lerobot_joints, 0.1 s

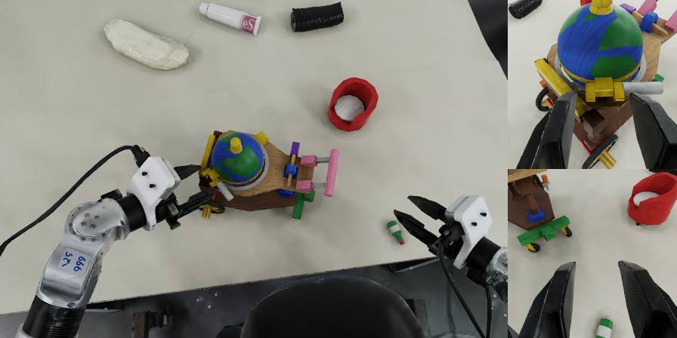R joints 35 -60 -27 -30 57 12 33, 223 -214 116, 76 53 -37, 55 -83 -5, 32. L joints -27 67 -1 -18 -52 34 -41, 297 102 156, 45 -81 -37, -88 -48 -1, 39. Camera 94 49 686, 37 -5 -93, -13 -99 0
{"right_j1.pos": 35.0, "right_j2.pos": -60.3, "right_j3.pos": -27.0, "right_j4.pos": -30.3, "right_j5.pos": 57.2, "right_j6.pos": 12.0, "right_j7.pos": 32.5, "right_grip.pos": 39, "left_j1.pos": -26.9, "left_j2.pos": 66.8, "left_j3.pos": -1.1, "left_j4.pos": -18.5, "left_j5.pos": -52.0, "left_j6.pos": 33.8, "left_j7.pos": -40.7, "left_grip.pos": 48}

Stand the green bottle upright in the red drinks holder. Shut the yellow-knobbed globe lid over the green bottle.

{"right_j1.pos": 39.4, "right_j2.pos": -55.9, "right_j3.pos": -24.6, "right_j4.pos": -28.1, "right_j5.pos": 50.8, "right_j6.pos": 8.1, "right_j7.pos": 34.2, "right_grip.pos": 39, "left_j1.pos": -27.1, "left_j2.pos": 66.7, "left_j3.pos": -1.4, "left_j4.pos": -18.2, "left_j5.pos": -51.8, "left_j6.pos": 33.8, "left_j7.pos": -40.5, "left_grip.pos": 52}
